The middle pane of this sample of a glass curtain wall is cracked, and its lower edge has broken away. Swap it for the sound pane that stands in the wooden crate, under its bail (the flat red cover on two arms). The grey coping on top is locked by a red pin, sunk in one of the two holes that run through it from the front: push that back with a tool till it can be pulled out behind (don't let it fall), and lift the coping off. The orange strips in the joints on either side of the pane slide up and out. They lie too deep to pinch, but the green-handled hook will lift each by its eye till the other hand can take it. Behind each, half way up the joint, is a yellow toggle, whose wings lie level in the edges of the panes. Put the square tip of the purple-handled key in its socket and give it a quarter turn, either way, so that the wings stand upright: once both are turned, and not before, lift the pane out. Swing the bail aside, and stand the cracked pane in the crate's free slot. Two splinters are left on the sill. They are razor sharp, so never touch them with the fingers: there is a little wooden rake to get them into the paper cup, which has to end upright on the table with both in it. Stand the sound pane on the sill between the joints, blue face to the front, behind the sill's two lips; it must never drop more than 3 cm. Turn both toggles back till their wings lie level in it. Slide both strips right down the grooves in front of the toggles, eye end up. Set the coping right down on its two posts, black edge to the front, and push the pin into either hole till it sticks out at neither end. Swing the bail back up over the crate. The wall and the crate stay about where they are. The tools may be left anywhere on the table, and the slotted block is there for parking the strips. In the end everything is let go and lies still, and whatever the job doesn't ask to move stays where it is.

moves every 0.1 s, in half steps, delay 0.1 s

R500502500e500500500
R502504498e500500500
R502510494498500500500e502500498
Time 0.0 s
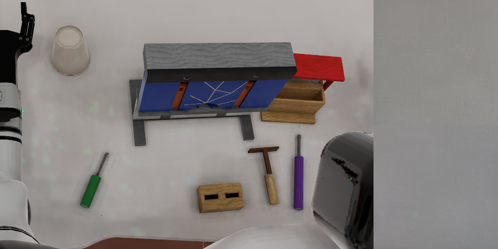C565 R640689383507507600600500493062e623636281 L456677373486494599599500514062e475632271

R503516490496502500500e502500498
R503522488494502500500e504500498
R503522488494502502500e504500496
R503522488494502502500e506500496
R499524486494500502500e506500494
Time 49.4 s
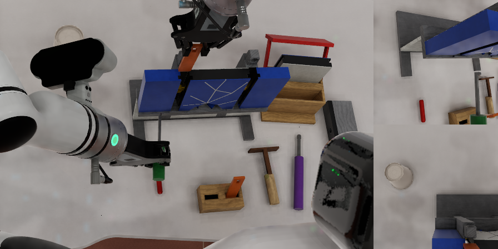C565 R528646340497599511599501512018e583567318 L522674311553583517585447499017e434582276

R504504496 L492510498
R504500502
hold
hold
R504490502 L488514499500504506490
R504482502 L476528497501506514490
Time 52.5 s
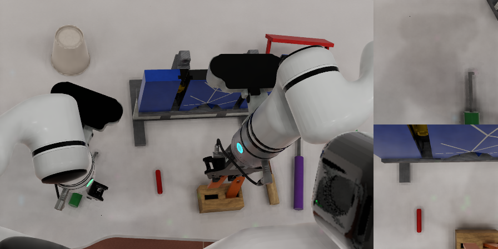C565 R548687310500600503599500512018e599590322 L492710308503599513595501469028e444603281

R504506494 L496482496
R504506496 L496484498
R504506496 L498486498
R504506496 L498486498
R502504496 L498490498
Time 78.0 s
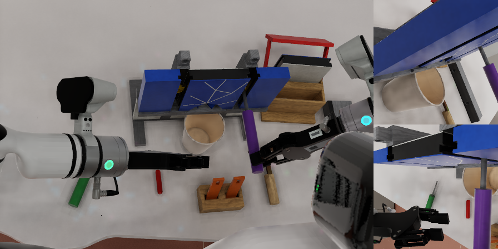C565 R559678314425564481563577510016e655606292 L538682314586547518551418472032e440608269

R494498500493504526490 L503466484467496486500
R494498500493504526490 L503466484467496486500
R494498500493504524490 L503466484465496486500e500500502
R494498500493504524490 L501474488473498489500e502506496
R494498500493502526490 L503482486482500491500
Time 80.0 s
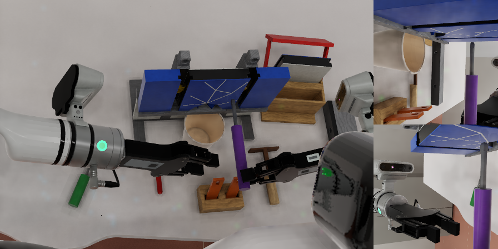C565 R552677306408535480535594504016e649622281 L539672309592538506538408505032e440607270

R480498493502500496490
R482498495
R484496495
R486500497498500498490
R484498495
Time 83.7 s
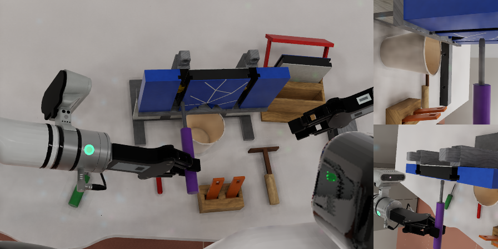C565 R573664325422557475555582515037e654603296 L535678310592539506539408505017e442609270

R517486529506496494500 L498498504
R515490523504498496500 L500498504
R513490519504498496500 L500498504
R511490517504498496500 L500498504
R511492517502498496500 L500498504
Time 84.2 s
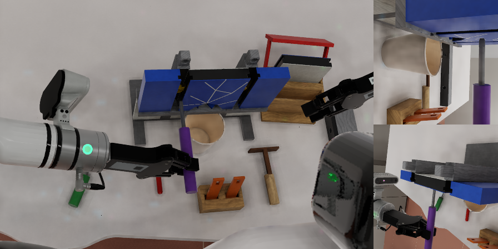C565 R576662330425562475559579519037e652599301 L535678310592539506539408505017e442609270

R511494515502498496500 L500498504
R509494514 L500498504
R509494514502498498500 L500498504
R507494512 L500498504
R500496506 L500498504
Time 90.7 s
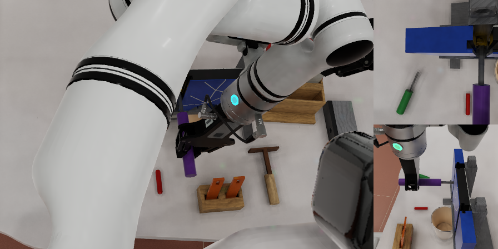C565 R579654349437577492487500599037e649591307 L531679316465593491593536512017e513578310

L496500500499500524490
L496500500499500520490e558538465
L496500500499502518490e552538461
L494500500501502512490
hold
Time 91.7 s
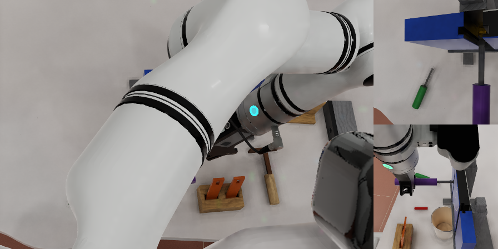C565 R579654349437577492487500599037e648590308 L531679311455589491588546511017e518581308

R460496494503500482500 L483504473503500478490
R440492493507498476500 L470502491505498472490
R434492493507498474500 L470504501505498472490
R438490495507496478500 L472504507505498476490e401498515
R436490495507496476500 L474504505505498476490e394504507
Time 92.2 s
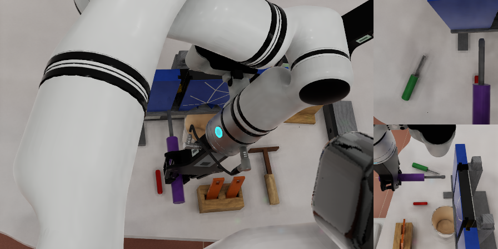C565 R567654347454588494489501599037e640585314 L526680306476597493596525511017e497577313

R430492493505496472500 L470506503505496472490
R437490491505494480500 L472504505503496476490
R441496491505496478500 L468504508505496474490
R444504493505498470500 L466506504506498468490
R437504491505494474500 L456508502504496466490
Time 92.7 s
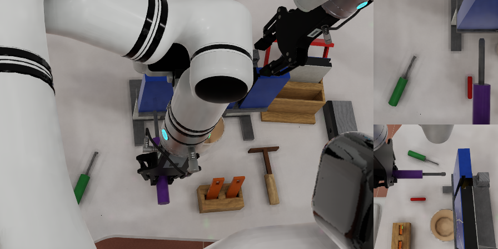C565 R553654346477597497489501599037e620577322 L521681305502600496599499511017e470577309

R447508491505496476500 L456508504504496464490
R462512492503498478500 L454508504506494464490
R468510492501498484500 L456506502504492468490
R482508495502498490500 L468506502503494480490
R488506497502498492500 L474504503501494484490e455506442
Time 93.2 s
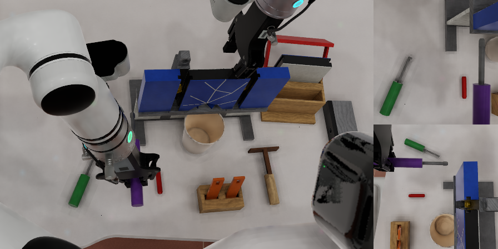C565 R544656344493600499487500599037e598574323 L512683305530595500595470511017e442577291

R492506498502500494500 L480504503501496482490
R492506496502500494500 L474508499499492484490
R494504498 L478504499501494486490
R494502498500500496500 L484502501502496490490
R496504500 L484504499500496492490
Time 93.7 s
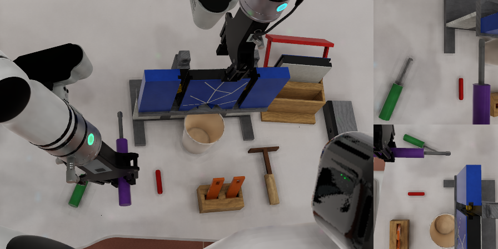C565 R542657344497600500487500599037e592574322 L509683305543590501590457510017e435579279

R494504498500500496500 L486504501501498488490
R494504498502500494500 L484506501499496488490
R496502498 L488506499498494494490
L494504496
hold
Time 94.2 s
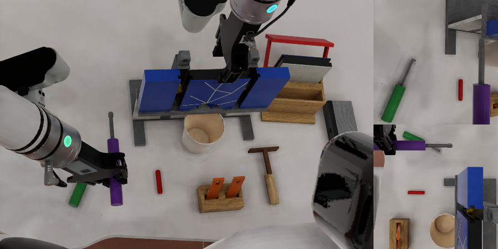C565 R541658344500600500487500599037e589574321 L507684305550587503586450511017e432581273

hold
hold
R502514500
R502526500
R502536498
R500538496
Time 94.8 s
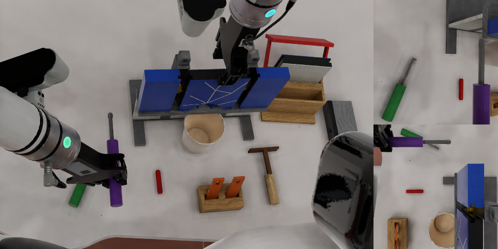C565 R542662344501600501487499599037e589576321 L506684305550587503586450511017e432581273

R500534496
R498530496
R498518498498500500463
R500508498498500500463
R500502498498500500476
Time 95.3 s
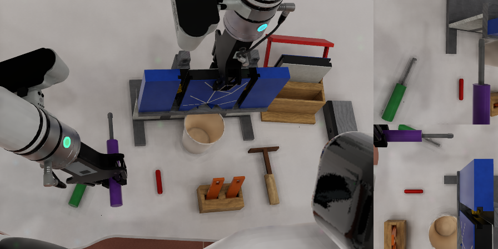C565 R542668344501600500488500599020e588580321 L506684305550587503586450511017e432581273

R498500500500500500482
R498500500500500500482
R498502500500500500482
R498486500
R498470498
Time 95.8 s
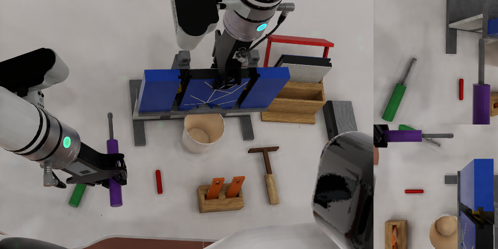C565 R542668344501600500488501599020e588579321 L506684305550587503586450511017e432581273

R498454500
R498448500
R501456476
R504466450
R532480452
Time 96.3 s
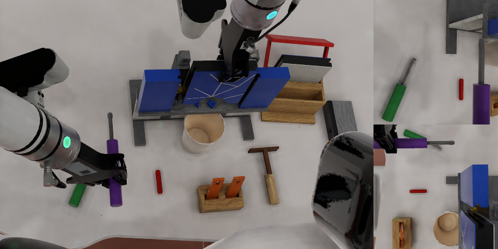C565 R542657338502600500488500599020e592574322 L506684305550587503586450511017e432581273

R559490471
R548496490
R548498502
R560500507
R575500510
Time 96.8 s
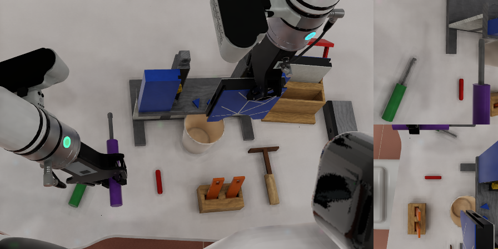C565 R556657335502600500487501599020e606572323 L506684305550587503586450511017e432581273

R573500512
R573500510
R573498508
R573498510
R571500513
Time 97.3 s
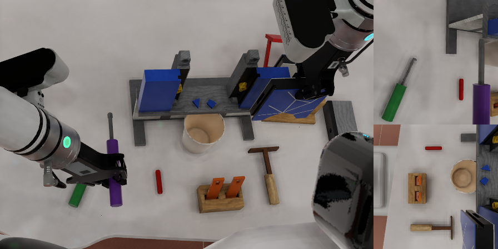C565 R574657337502600500487501599020e622572322 L506684305550587503586450511017e432581273

R571500513
R558502533500506502490
R547502552500510502490
R537502556500512502490
R523508561500512500490
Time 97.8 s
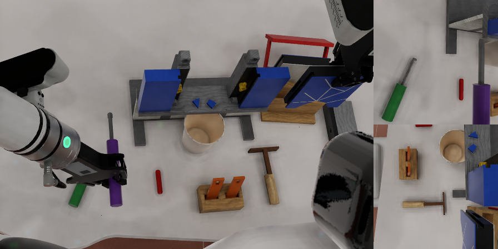C565 R588657346501600500491500600020e630573319 L506684305550587503586450511017e432581273

R511516568500510500490
R499516564500508500490
R496534534500506500490
R493546510
R496548498
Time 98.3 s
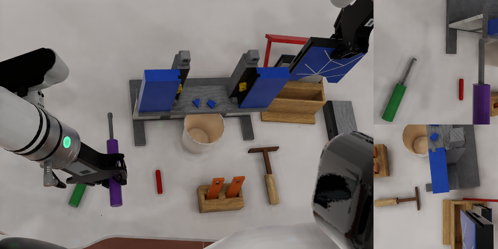C565 R590664358501600500498500600020e625576321 L506684305550587503586450511017e432581273

R498538502
R498528500
R498522500
R500520500
R500518500
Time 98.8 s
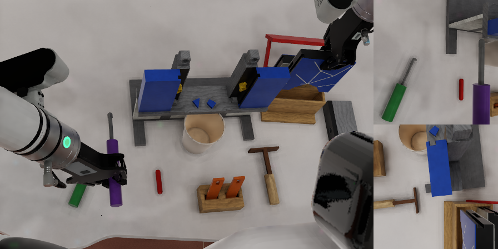C565 R590671358501600500498501600020e625581322 L506684305550587503586450511017e432581273

R500516500
R498516500
R498516500
R498514500
R500508500
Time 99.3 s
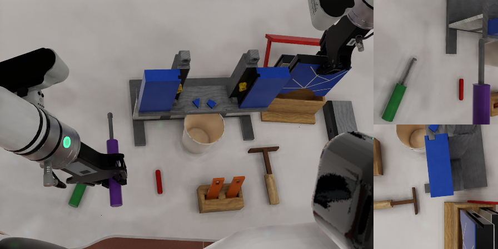C565 R590675358501600499498501600020e624583322 L506684305550587503586450511017e432581273

hold
hold
hold
R500508500
R500514500
R500518498
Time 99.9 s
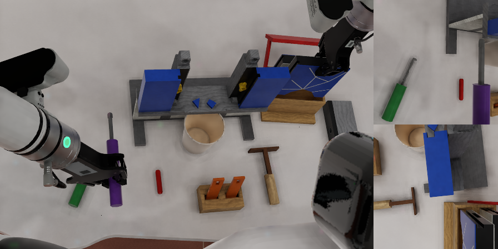C565 R590677358501600500498500600020e624584321 L506684305550587503586450511017e432581273

R500518498
R500532498
R500544500
R498548498
R498546498
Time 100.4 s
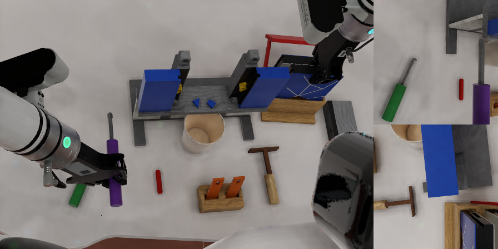C565 R590685358501600500498500600020e623588321 L506684305550587503586450511017e432581273

R498536498
R498526498
R498514498502500500514
R500506498502500500508
R500474500500500500506
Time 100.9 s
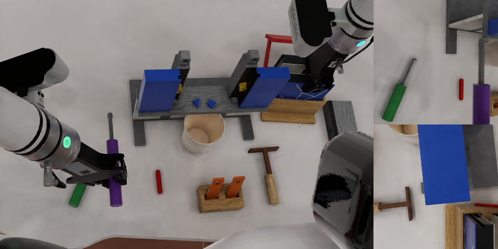C565 R590691358501600500497500600028e623591321 L506684305550587503586450511017e432581273

R502446502
R496448492500516502500
R493464480502528502500
R495484472500532502500
R495498470500534502500
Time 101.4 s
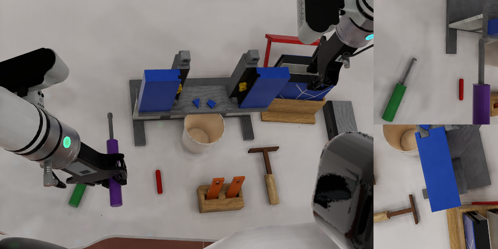C565 R589682354501600500515500599028e627587320 L506684305550587503586450511017e432581273

R494506468500536500500
R492506468500536500500
R492508466502536502500
R492512462502534502500
R494518456500534500500
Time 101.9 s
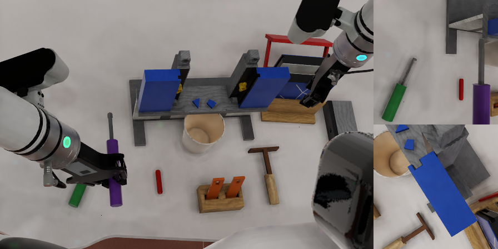C565 R586684346500600501548499588028e631587319 L506684305550587503586450511017e432581273

R492520454500534500500
R489522448500534502500
R487524447500534502500
R487526445500534502500
R485526445500534502500
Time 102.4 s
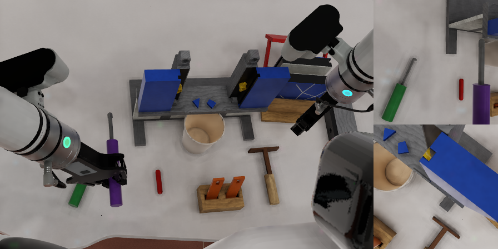C565 R584689334500600502576499566028e634591317 L506684305550587503586450511017e432581273

R485526445500534502500
R485526445500534502500
R485526443500534502500
R487524447500530500500
R490514464498518500500
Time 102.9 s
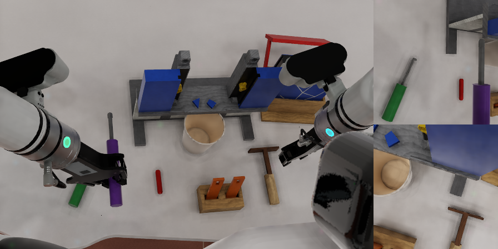C565 R581696321500600503593499537028e634598315 L506684305550587503586450511017e432581273

R491512472498514502500
R493512474500518500500e499530488
R495512470500516500500e497532488
R491510474500514502500
R495508482500510500500
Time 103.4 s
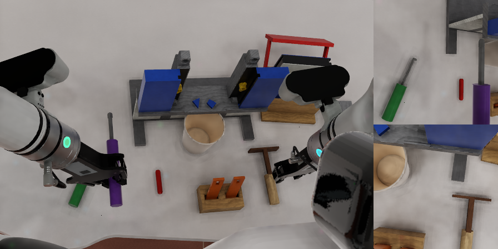C565 R579698315499600503597500523028e633604313 L506684305550587503586450511017e432581273

R497506484498508500500
R497506484498508500500
R497508484500508500500
R495508484500508500500
R495504486500506500500
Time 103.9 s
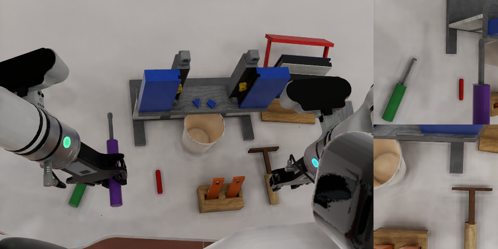C565 R579700312500600503599500515028e632607312 L506684305550587503586450511017e432581273

R498502492
R500500496
hold
hold
R500520508
R501540516
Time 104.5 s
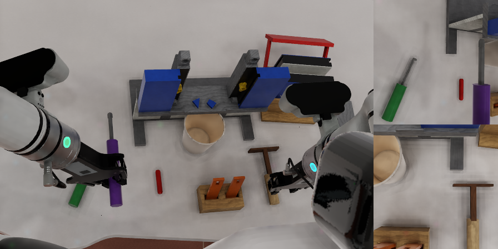C565 R578702311500600503599500515028e632608311 L506684305550587503586450511017e432581273

R501550516
R499554512
R496548506
R496540500
R496522498498500502473
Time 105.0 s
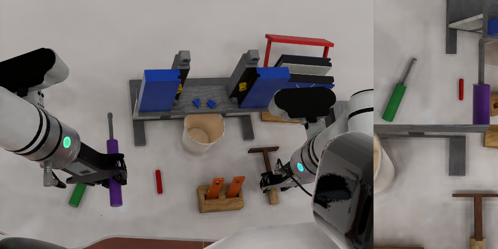C565 R579714315500600503599499514028e631612309 L506684305550587503586450511017e432581273

R498508498498502500473
R500500498500502500485
R500500498500500500485
R498474500500500500485
R496448502
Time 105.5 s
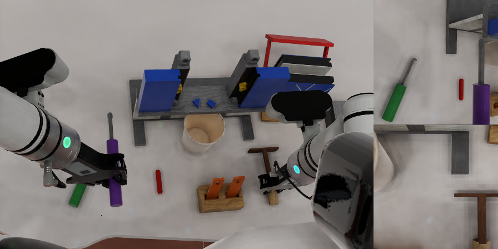C565 R578713314500600503599500514016e629612310 L506684305550587503586450511017e432581273

R473420511
R453406516
R429408520
R419416516
R418444506
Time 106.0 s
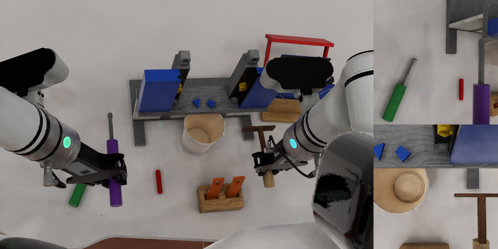C565 R565691318500600503599500513016e621604316 L506684305550587503586450511017e432581273

R432470499
R446482495498500500490
R454484498
R468488498
R474494497
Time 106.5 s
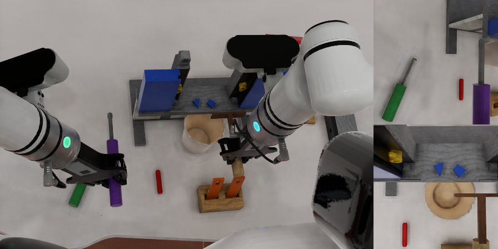C565 R552686318500600503599500513016e607601320 L506684305550587503586450511017e432581273

R476496497
R478496497
R482496495
R484498497
R484498497
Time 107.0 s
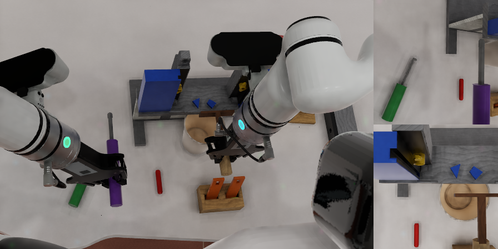C565 R548685318500600503599500513016e602600320 L506684305550587503586450511017e432581273

R484496497
R486496497
R492498498
hold
hold
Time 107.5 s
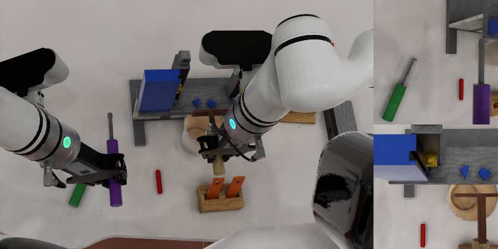C565 R545685318500600503599500513016e600600320 L506684305550587503586450511017e432581273

hold
R495502520
R494504542
R493508556502504500490
R493512560
R494518536
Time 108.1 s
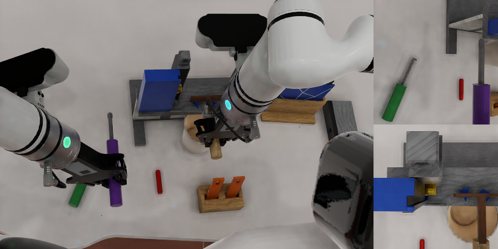C565 R544687328500600503599499513016e599599320 L506684305550587503586450511017e432581273

R495522512
R498514500
R500506500
R502502492
R503502486
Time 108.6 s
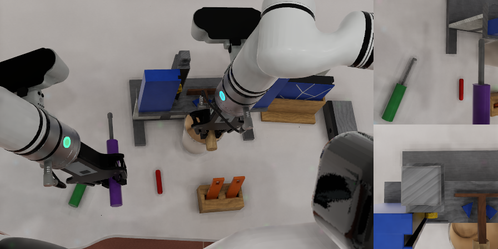C565 R543689329500600503599500512016e598600319 L506684305550587503586450511017e432581273

R505502480
R505500480
R505500480
R505500480
R505500480
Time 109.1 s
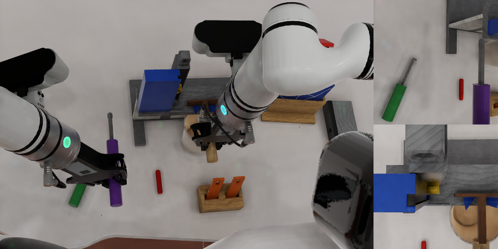C565 R544689323500600503599500512016e598601319 L506684305550587503586450511017e432581273

R505500480
R505492480
R505484478
R505472480
R503464482
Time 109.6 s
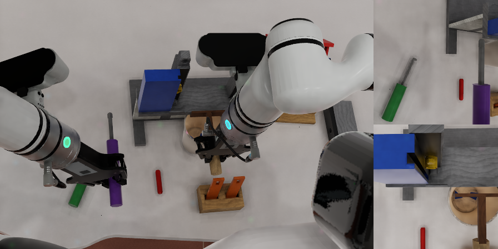C565 R545686318500600503599500512016e599601319 L506684305550587503586450511017e432581273

R502476492
R502492500
hold
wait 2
R524504501
R546510500
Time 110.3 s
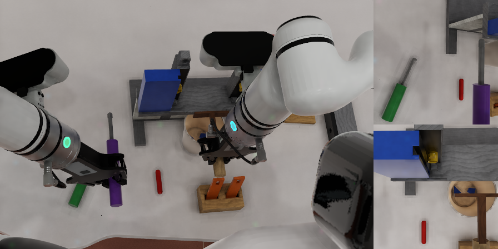C565 R546683316500600503599500513016e602600320 L506684305550587503586450511017e432581273

R564520503
R568524505
R572526504
R544516504
R538526502
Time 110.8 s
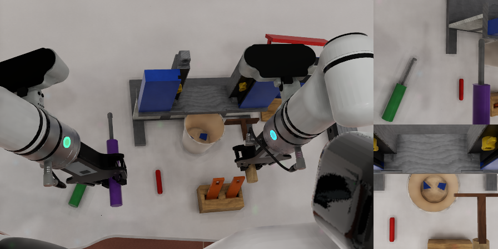C565 R562688316500600503599499512016e616603318 L506684305550587503586450511017e432581273

R542542498
R558550495
R534530498
R528534499500500500490
R530550497
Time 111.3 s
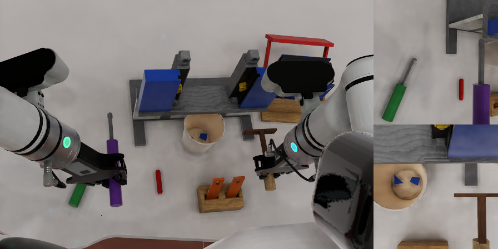C565 R570698316499600503599500513016e625606314 L506684305550587503586450511017e432581273

R544562492
R526538497
R518534499498500500490
R516544501
R516544497
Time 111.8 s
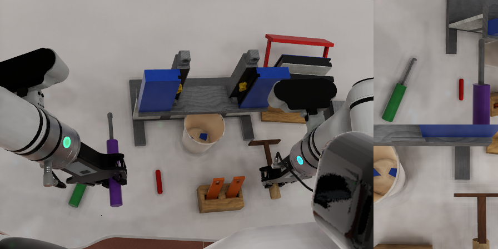C565 R578709315500600503599500514016e630611310 L506684305550587503586450511017e432581273

R502536496
R496520498500500502514
R498508498500500502512
R500476500500500500509
R502448500
